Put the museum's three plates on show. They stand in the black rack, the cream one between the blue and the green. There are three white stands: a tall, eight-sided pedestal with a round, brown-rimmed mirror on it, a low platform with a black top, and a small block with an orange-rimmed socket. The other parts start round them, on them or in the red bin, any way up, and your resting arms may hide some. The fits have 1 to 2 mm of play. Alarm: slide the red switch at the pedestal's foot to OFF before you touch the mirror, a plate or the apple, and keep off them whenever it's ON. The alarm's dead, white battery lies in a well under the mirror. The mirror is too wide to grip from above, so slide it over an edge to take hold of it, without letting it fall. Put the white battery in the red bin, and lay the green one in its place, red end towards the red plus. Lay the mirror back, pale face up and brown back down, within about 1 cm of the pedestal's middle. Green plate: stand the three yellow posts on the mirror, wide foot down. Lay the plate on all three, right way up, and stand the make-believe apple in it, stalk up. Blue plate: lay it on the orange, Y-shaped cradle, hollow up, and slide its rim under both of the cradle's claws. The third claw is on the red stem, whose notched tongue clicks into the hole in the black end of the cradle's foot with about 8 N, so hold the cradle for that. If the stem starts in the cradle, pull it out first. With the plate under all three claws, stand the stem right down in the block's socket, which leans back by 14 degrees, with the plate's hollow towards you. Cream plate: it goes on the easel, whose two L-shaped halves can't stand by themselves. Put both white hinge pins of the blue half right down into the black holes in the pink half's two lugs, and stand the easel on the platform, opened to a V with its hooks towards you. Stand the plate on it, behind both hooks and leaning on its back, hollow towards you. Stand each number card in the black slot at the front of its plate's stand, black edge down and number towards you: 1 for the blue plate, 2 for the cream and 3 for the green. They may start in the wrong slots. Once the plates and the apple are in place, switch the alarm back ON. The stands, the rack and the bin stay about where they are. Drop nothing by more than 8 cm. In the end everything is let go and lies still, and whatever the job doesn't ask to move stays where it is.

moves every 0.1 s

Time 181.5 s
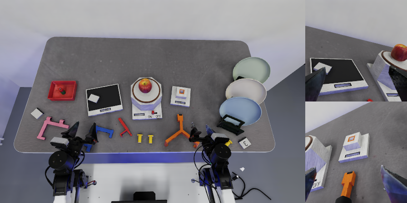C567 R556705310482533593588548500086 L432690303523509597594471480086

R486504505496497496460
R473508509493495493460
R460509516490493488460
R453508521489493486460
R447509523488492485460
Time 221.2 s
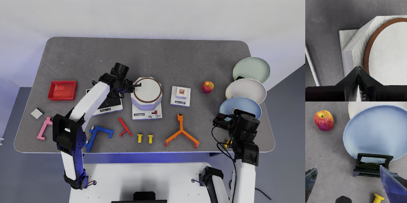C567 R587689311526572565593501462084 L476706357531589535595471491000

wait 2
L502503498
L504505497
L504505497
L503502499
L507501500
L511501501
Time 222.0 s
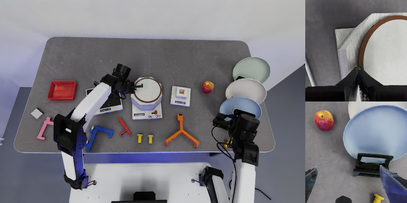C567 R587689311526572565593501462084 L479707356531588536595471490000

L514502500
L514504499
L514504499
L514504500
L509504499
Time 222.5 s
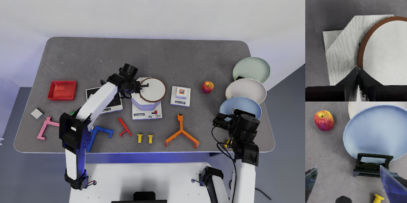C567 R587689311526572565593501462084 L486706357531588536595471490000

L504505499
L500504499
L500504500
L499504499
L499504499
L500503500
L499503500
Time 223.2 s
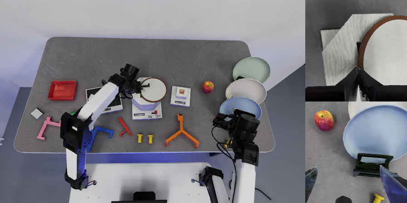C567 R587689311526572565593501462084 L486707357531588535595471491000

L499502499
hold
hold
R489505510500497508460 L492486497
R476510519500495517460 L484471493501501501500
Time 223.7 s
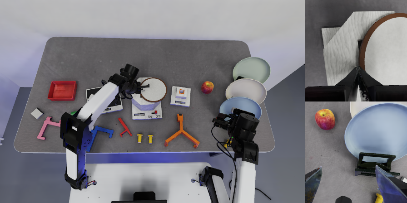C567 R585691313521574564593505464062 L485706355530589534595471491000

R460515531501491528460 L469467474507504503500
R452515538502489534478 L457470459513506504500
R447514542502488538490 L453476452516508506500
R446514542502488539500 L454476454518508505500
R445515541501488539500 L453477453518508506500
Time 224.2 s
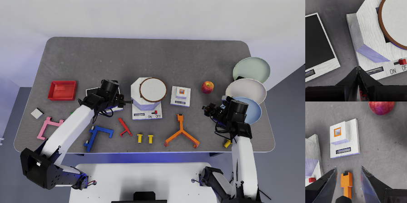C567 R561698328469573561581554478031 L465694332527584548596482478000

R446515540501488539500 L453476452518508506500
R446513541502488539500 L454477452518508506500
R447512541502488538500 L454478451517508506500
R448510541503488538500 L461482458514507506500
R449509540503488538500 L469487465510507505500
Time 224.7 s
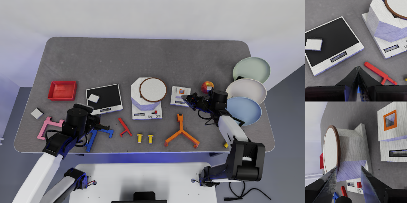C567 R536704345423541549539591486031 L445684309525572565594498466000

R459505532503490532500 L485494481505505503500
R468501524502492525500 L496497492502504501500
R483496513502495514500 L502499498
R494495505502498506500 L502498499
R499495501 L501498499
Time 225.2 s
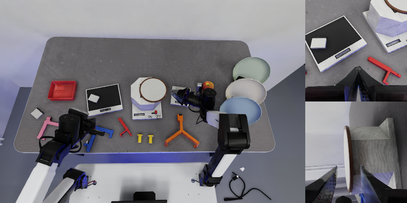C567 R526704352411517542514598489031 L442684306526571566593501463000

L501498499
L501498499
hold
hold
hold
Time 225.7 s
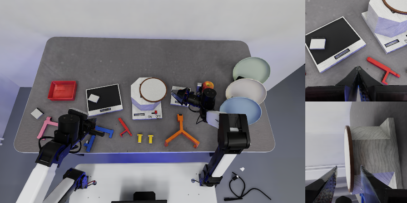C567 R526704352411517542513598489031 L443684306526570566593501462000

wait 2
R489503508
R478505515500501500500
R473505517
R475503516
R487502510
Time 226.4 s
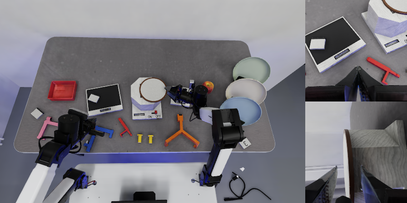C567 R517706357411517541513599490031 L443684306526570566593501462000

R496501504
R501501502
R501501502
hold
hold
R500500501500501500469
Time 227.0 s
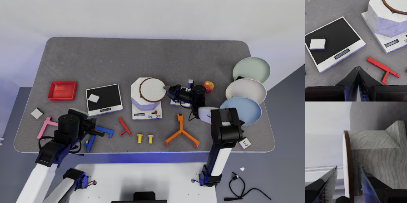C567 R516706358411517542513599489024 L443684306527570566593501462000

R500500501500501500469
R500500500500500500482
R500501500500500500493
R500501499499500500493
R500501500499500500493
R500491499
R500480499
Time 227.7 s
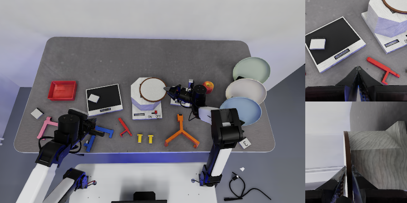C567 R516704358411517543513598488007 L443684306527570566593501462000

R500473499
R500472500
R500482500
R499489500
R499495499
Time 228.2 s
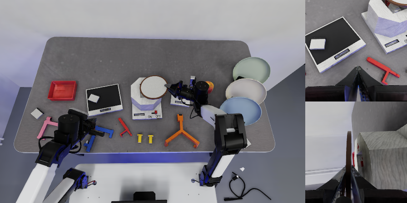C567 R516698359412518543514598486006 L443683306527570566593501462000

R499494499
R499494499503499501495
R499494499
R499495499
R499497499
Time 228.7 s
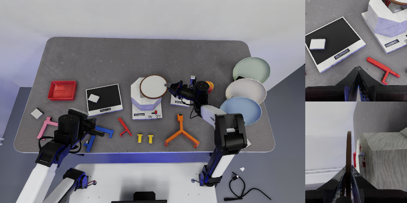C567 R516697359412517544513598489006 L443683306527570566593501462000

R499498499
hold
hold
hold
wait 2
R506499485 L514504510498497500535
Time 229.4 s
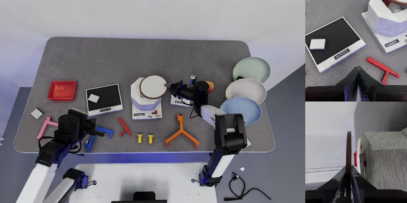C567 R516696357411516543513599489006 L444684306527570566593500462004

R513498469 L527508520496494501535
R519497455 L541512533495489501525
R523497450 L548513540495486500507
R523496446 L552514543495484500500
R522496445500500499494 L553514543494484500500
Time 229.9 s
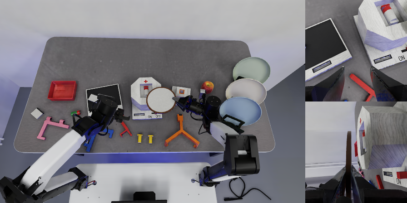C567 R527693336411516544512599489006 L466690323517578561597499475034

R522498444 L552514542494484500500
R522500444 L551516540493485501500
R519501452 L550518539492485502500
R515501459 L549519538492485502500
R508503476 L538518530493488503500
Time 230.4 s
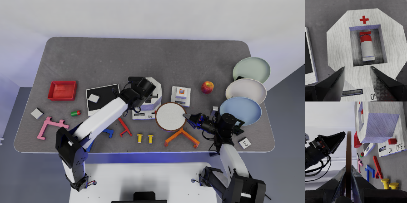C567 R536691314412516544513599490006 L492696344506584554600497495034

R502504489498498500494 L528516522494490503500
R499503497 L511511511496493503500
R500502499 L500508503498496503500
R500500499 L495505500499498503500
L496504501
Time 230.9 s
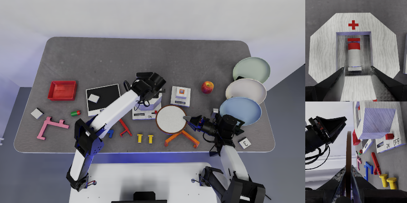C567 R537692313411517543513598489006 L498698349502586551600497501034

L496505501
L497505501
L498504500
L498502500
hold
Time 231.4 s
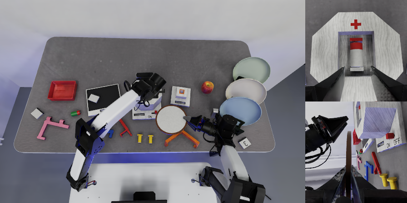C567 R537692313411517543513598489006 L497699349500586551600499502034

hold
hold
L500511506
L500522512
L501527515
L501525516501500499500
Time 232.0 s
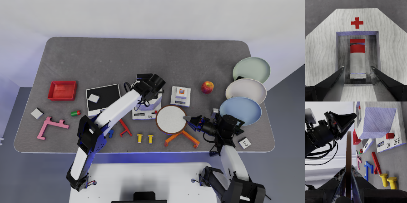C567 R537692313411517543513598489006 L497707352498586550600500503034

L502521515
L503520514
L503512508
L503504503
L503500501
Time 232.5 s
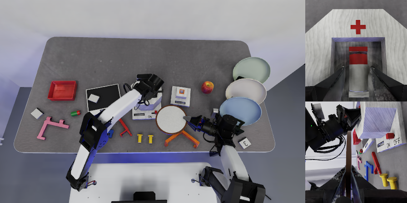C567 R537692313411517543513598489006 L497713356498586551600500503034

L502500500
L503500500
L503500500
hold
hold
L501500500500501500465
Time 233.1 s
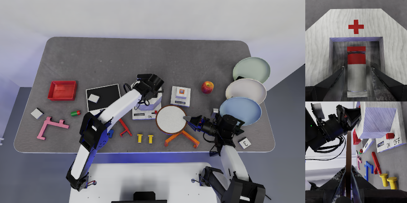C567 R537692313411517543513598489006 L497713356500586551600499502029

L500500500500501500465
L500500500500500500477
L500500500500500500477
L500489500500500500477
L500479500
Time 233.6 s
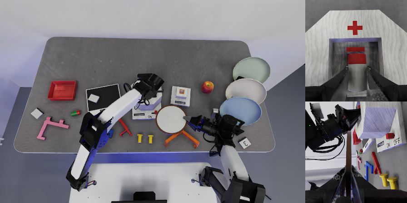C567 R537692313411517543513598489006 L498711357500586551600499502024

L499473499
L497474499
L497485498
L497495498
L497502498
